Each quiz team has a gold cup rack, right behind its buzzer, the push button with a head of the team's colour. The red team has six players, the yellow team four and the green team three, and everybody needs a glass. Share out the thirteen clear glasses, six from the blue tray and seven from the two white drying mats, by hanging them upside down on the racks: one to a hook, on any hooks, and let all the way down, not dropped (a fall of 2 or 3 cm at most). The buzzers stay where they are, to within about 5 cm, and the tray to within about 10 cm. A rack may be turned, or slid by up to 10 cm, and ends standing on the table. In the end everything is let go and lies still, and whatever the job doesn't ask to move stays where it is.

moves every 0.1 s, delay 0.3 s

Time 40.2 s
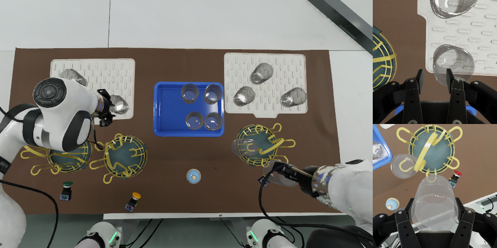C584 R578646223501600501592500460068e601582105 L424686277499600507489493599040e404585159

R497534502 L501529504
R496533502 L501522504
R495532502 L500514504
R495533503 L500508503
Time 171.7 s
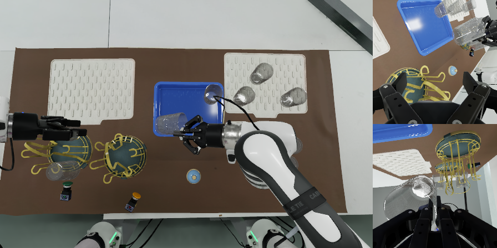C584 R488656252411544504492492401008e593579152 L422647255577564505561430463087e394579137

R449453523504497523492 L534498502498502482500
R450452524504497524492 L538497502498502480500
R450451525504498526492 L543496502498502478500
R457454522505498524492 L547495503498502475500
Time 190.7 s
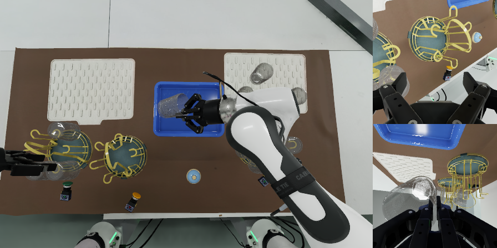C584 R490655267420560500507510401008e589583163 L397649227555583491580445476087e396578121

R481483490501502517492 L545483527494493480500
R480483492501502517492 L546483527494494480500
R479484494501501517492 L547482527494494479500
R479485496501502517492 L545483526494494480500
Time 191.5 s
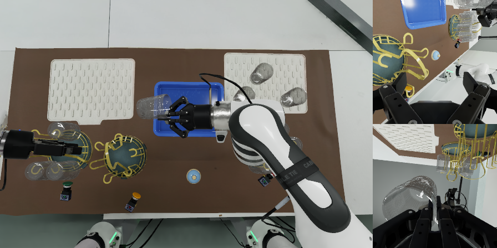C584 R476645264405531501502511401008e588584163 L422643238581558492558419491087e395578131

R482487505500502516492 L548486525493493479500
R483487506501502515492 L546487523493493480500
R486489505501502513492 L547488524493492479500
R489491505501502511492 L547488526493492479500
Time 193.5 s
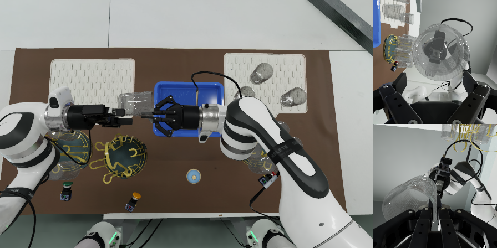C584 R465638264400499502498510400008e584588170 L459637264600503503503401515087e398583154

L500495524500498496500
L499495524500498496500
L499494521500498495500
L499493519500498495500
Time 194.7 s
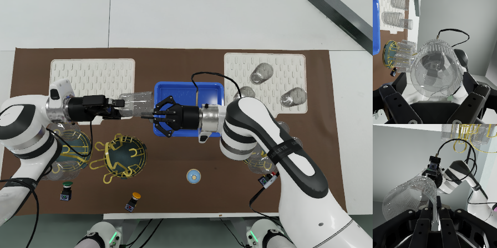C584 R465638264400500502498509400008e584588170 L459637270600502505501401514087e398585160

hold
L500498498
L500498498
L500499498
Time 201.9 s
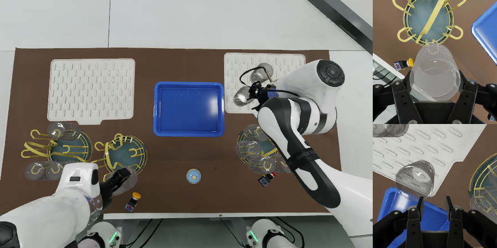C584 R567683287489599505546509412040e594586170 L449647213507600504568492573068e418588093

R506509512501501494500 L495487508497501504490
R506508511501501494500 L495487508497501503490
R506508511501501494500 L495486507497501503490
R506508511501501495500 L498487508498501502490
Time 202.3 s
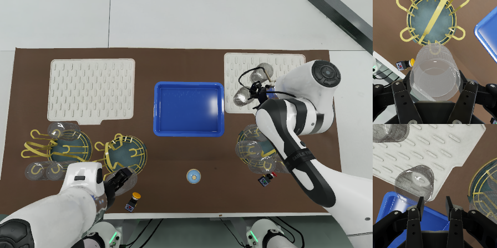C584 R569684288492600506547509412040e594586171 L450648212504600503568496574068e418588095

R503507511501501496500 L501488508
R502505509 L503491506
R501502506 L502494502
R501500503 L501497499
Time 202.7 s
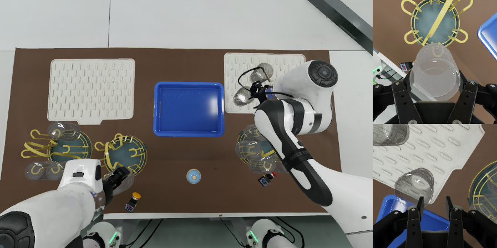C584 R570685289495600506546508412040e593586171 L448646213501600500568500573068e418586097

R501498500 L500499497
R501497498 L499500497
R500498497 L499500497
R500499497 L499500497
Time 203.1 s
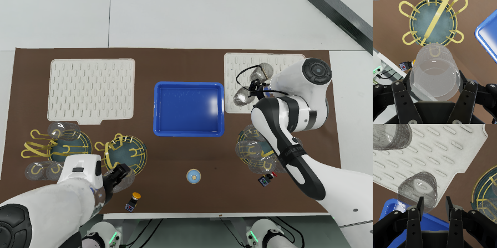C584 R570687291497600507546507412040e592588173 L448644215501600499568500573068e418585100

R500499497 L499500497
R500499497 L499500497
R500499497 L499500497
R500499497 L499501497
R500499497 L499502498
R500499497 L499503498
R500499497 L499503499
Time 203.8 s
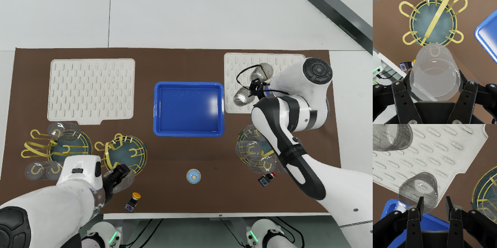C584 R570686291497600507546508412040e592588173 L449644215501600500568500573068e418585099

R500499497 L499502500
R500499497
R500499497
R500499497
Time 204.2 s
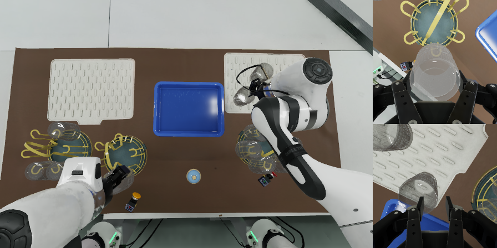C584 R570686291497600507546508412040e592588173 L448644214500600500568500573068e418586098

R500500497 L502500501
R500501497 L502500501
R500501497 L501500502
R500501498 L501500502
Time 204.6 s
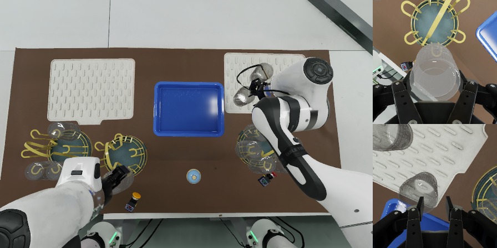C584 R570686291497600507546508412040e592588173 L448644214500600500568500573068e418586098

L501500502
hold
R499505500 L501505501
R499511501 L501511501
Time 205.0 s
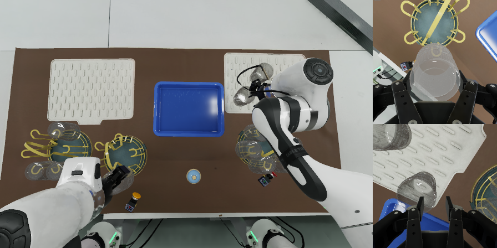C584 R570686291497600507546507412040e592587173 L448644214501600500568500573068e418586098

R499520501 L501520500
R499528503 L501528500
R498532505 L502533499
R498533507 L503535498
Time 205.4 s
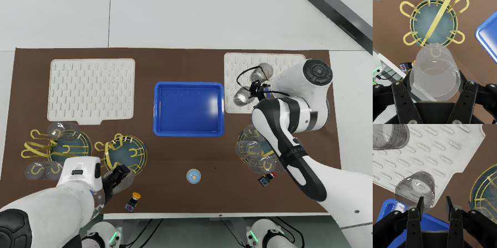C584 R570687290497600506546506411040e592587173 L448645214501600500568499573068e417586098

R498528509 L504534498
R497523511 L505532498
R497516512 L506531498
R497511512 L506532498
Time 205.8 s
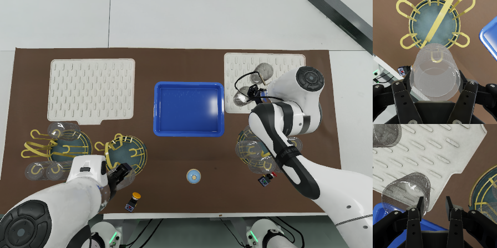C584 R571693288498600505546506411040e592588173 L447653215500600500568500573068e417586098

R497508511 L507535499499501497490
R497507511 L507537499498501497490
R497506510 L507539499498501497490
R498505508 L508540499498502498490
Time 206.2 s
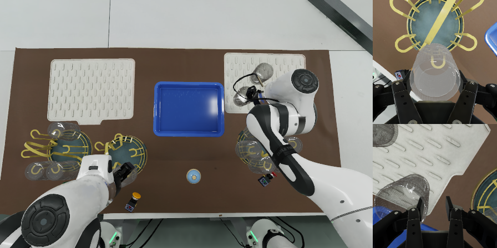C584 R571697288498600505546506411040e592589175 L446663215499600501568500574068e417586098

R498502506500500501460 L509538499498502498490
R498499505500500501460 L510535499498502497490
R499497504500500501461 L510527500497502497490
R499497502500499501476 L510521500497502497490
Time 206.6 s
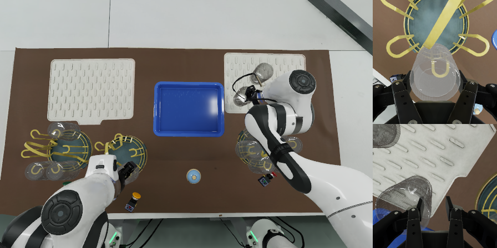C584 R570700289498600507546507411040e591589176 L446674214499600502567500574068e418586098

R500499500499499501491 L510513500498502497520
R501499499499500500492 L511508501498502497520
R501499499499500500492 L510506500498502497520
R500499499499500500492 L510505499498502497515
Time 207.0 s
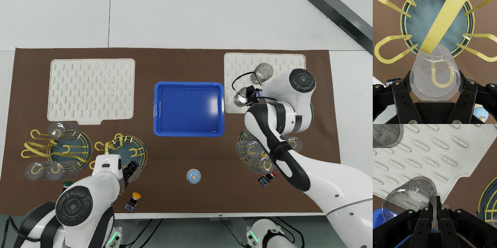C584 R570699291497600507546508412008e591590177 L446681214499600501567500574068e418585100

R500499498 L510506499498502497500
R500499498 L510506499497502497500
L508506499498501498500
L505505500
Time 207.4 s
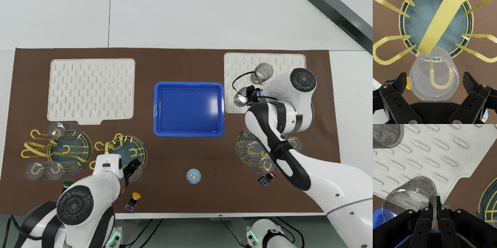C584 R570699291497600507546508412008e591590177 L446682214499600502568499574087e418585101

L503503501
L500500502
L499499502
L499498502
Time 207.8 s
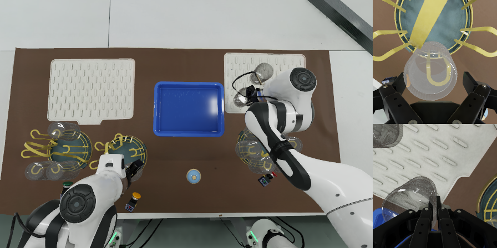C584 R570699291497600506546507412008e591590177 L448683214501600500568499573087e418585101

R500497500 L499497502
R500496500 L500497501
R500490500 L500495501
R500485500 L500494500
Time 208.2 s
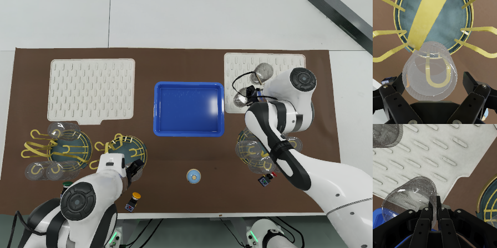C584 R570699291497600506546507412008e591590177 L448684214501600500568499573087e418584102

R497476499501500503492 L500487499
R495469497501500505492 L499481498
R488459493500500512492 L498471497
R482452489500500517492 L497463496
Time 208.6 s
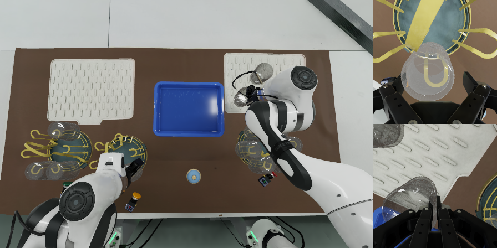C584 R570698291497600506546507412008e591590177 L449683215502600500568498573087e418584102

R476447487500500520492 L494456495
R472446485501500522492 L492452494
R469450483500500522492 L492452495500500500500
R467455483500500523492 L492454496501501498500
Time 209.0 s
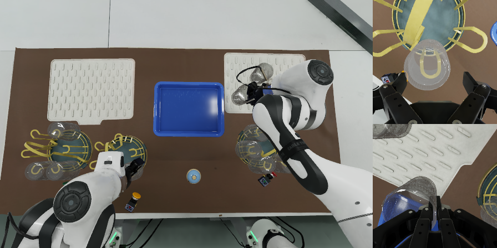C584 R565688290484599505545512411008e593588174 L451676216503600500569498573087e418584102

R467462482500500522492 L495459499502502491500
R468467483500501522492 L499463500503502485500
R468473482500501522492 L506470502503503480500
R469477480500501523492 L510475502503503477500
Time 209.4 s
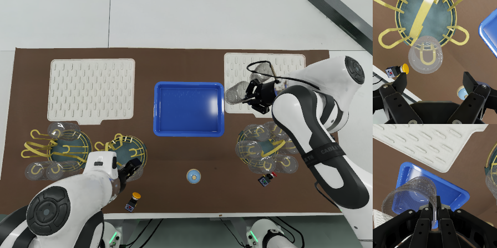C584 R555673287460592504541522411008e596585169 L451663217507600501569495572087e417585100

R470480478499501523492 L515481504503503476500
R471481477499501522492 L517486508504503476500
R471480476499501522492 L520491511504503476500
R471480476499501522492 L522495513504504475500
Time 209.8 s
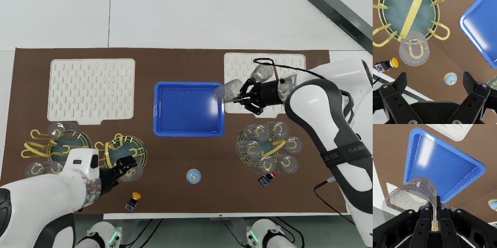C584 R543664285439579503535531411008e597584167 L454654220528596504568478570087e414585099

R471480476499502522492 L525496516503504475500
R471480476499502522492 L527495519503504475500
R472481475498502522492 L529493522502504475500
R472481475498502522492 L532492524502504475500
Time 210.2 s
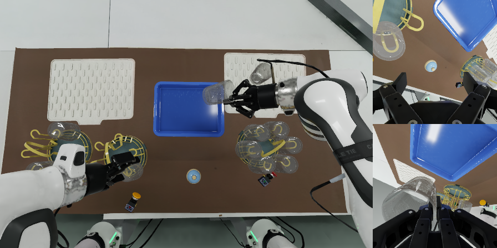C584 R532657281421561502527537411008e598584166 L460648225552585509562456565087e410583101

R473482476498502522492 L534490526502504476500
R474483477498501521492 L536487529503504477500
R483489479498501515492 L528490523502503483500
R485490481498501514492 L529489524501503484500
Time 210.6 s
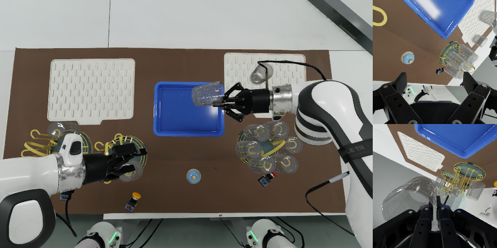C584 R521650277408540501517542411008e597583165 L468644232573568510550438560087e406581108

R485490483498502516492 L531486526501503483500
R487492484498502514492 L529487523501503484500
R488496484497502513492 L531487525501504484500
R489497486497501513492 L533487527501504483500
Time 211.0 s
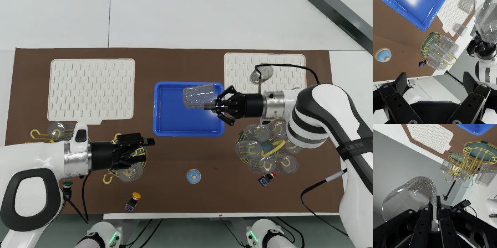C584 R513644274402522501509544411008e597583165 L476641240585551511537426556087e404579118

R490498487497501512492 L533487525501504484500
R493502489497501510492 L535486526501505482500
R495505491497501508492 L536485527502506481500
R497506492497501506492 L532487523502506483500
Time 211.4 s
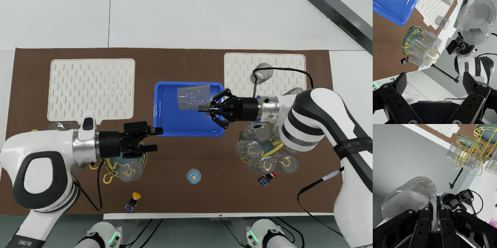C584 R508639271400507501502544410008e597583165 L484636248593536512525419553087e403578128

R499507493498501504492 L531488525502506483500
R501508494 L532488527502505481500
R502508494 L527492526501505484500
R502508494 L523499524501505487500
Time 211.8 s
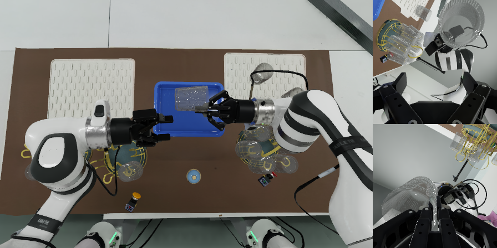C584 R506638270400498501498544410008e596584166 L493632256598518510511414549087e404579140

R502508494497500500492 L515506523500504492500
R501508494 L509509522500503495500
R501505495 L507507514499503498500
R501502497 L505506512499503499500
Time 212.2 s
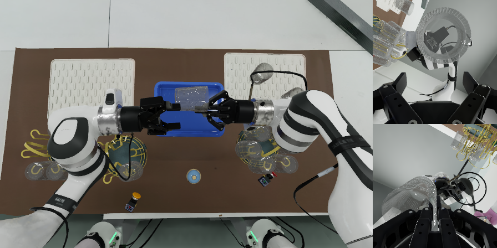C584 R506638270400497501498544410008e596584167 L499630265600503508499412547087e405582152

L505506509499503499500
R500498499 L505507508499503499500
R500497499 L505507505499503500500
R500498499 L505507504499504500500
